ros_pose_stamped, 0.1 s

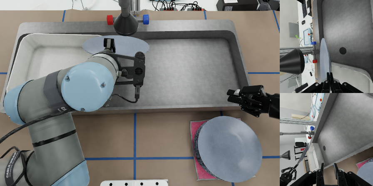R 396 -339 224, 45 71 -54, -37 -39 -84, 32. L 506 60 299, 66 -2 -75, -75 6 -66, 4. Camera 193 -13 801, 35 -2 -94, -2 -100 2
right_pose: {position: {x: 0.3960, y: -0.3393, z: 0.2241}, orientation: {x: -0.828, y: 0.288, z: -0.109, w: 0.470}}
right_gripper: {position: 0.0320}
left_pose: {position: {x: 0.5055, y: 0.0596, z: 0.2990}, orientation: {x: -0.639, y: 0.685, z: -0.248, w: 0.249}}
left_gripper: {position: 0.0036}

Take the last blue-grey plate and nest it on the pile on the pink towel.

right_pose: {position: {x: 0.4648, y: -0.2508, z: 0.2510}, orientation: {x: -0.767, y: 0.366, z: -0.136, w: 0.508}}
right_gripper: {position: 0.0319}
left_pose: {position: {x: 0.5078, y: 0.0298, z: 0.3191}, orientation: {x: -0.604, y: 0.731, z: -0.244, w: 0.203}}
left_gripper: {position: 0.0003}
